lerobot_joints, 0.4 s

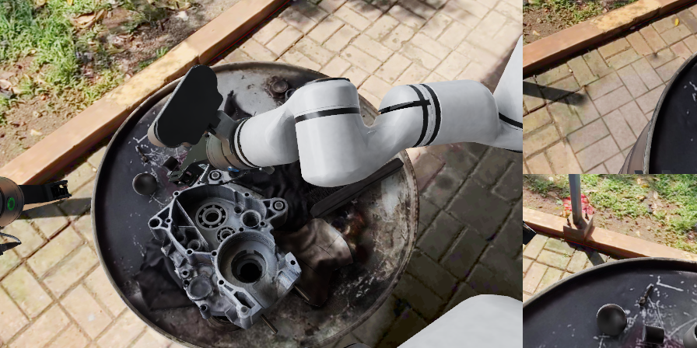R joints 70 99 -127 -85 -139 -66 219, 464 65 120, 53 36 -77, 64 -76 8, 51. L joints -46 -71 107 87 117 80 -209, 483 261 134, 45 -7 -89, -14 -99 1, 19. Camera 142 83 644, 42 -20 -89, -43 -90 0
{"right_j1.pos": 70.1, "right_j2.pos": 99.3, "right_j3.pos": -126.8, "right_j4.pos": -85.4, "right_j5.pos": -139.3, "right_j6.pos": -66.3, "right_j7.pos": 219.4, "right_grip.pos": 82, "left_j1.pos": -46.5, "left_j2.pos": -71.1, "left_j3.pos": 106.6, "left_j4.pos": 86.9, "left_j5.pos": 117.2, "left_j6.pos": 79.7, "left_j7.pos": -208.5, "left_grip.pos": 31}

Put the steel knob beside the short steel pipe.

{"right_j1.pos": 67.4, "right_j2.pos": 95.7, "right_j3.pos": -126.1, "right_j4.pos": -91.2, "right_j5.pos": -138.3, "right_j6.pos": -68.4, "right_j7.pos": 219.8, "right_grip.pos": 83, "left_j1.pos": -46.5, "left_j2.pos": -71.1, "left_j3.pos": 106.6, "left_j4.pos": 86.9, "left_j5.pos": 117.2, "left_j6.pos": 79.7, "left_j7.pos": -208.5, "left_grip.pos": 32}
